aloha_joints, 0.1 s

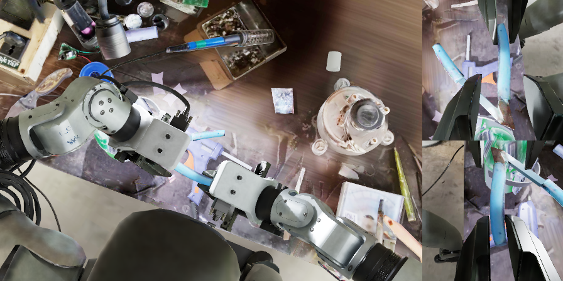R joints -60 -58 73 -28 49 18 17, 180 27 129, 1 83 -56, 100 -4 -4, 12. L joints -37 71 -26 -36 -27 41 -66, 187 83 152, -10 -62 -78, -99 13 3, 37. Camera 111 -7 1017, 14 6 -99, 39 -92 0
[-0.645, 1.243, -0.457, -0.630, -0.474, 0.718, -1.143, 0.45, -1.054, -1.004, 1.277, -0.490, 0.863, 0.307, 0.291, 0.15]

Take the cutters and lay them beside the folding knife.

[-0.649, 1.241, -0.460, -0.633, -0.470, 0.718, -1.141, 0.45, -1.056, -1.008, 1.268, -0.492, 0.869, 0.306, 0.286, 0.00]
